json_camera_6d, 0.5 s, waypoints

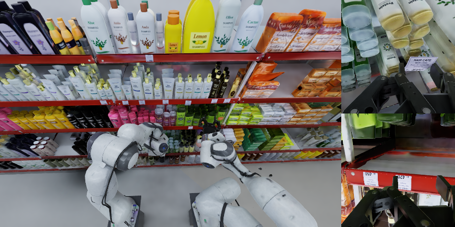R 269 21 911, 23 -73 65, -97 -18 15, 60. L -153 239 1209, -30 3 95, -94 -14 -30, 43. Camera 1276, 1 -66 -75
{"right": {"position": [0.269, 0.021, 0.911], "rotation": [-0.008, 0.661, 0.750, -0.973, -0.177, 0.146], "gripper": 0.060}, "left": {"position": [-0.153, 0.239, 1.209], "rotation": [-0.127, 0.989, -0.075, -0.944, -0.144, -0.296], "gripper": 0.043}}

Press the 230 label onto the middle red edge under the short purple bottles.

{"right": {"position": [0.269, 0.021, 0.911], "rotation": [-0.008, 0.661, 0.750, -0.973, -0.177, 0.146], "gripper": 0.060}, "left": {"position": [-0.121, 0.223, 1.169], "rotation": [-0.784, 0.603, -0.150, -0.596, -0.798, -0.094], "gripper": 0.028}}
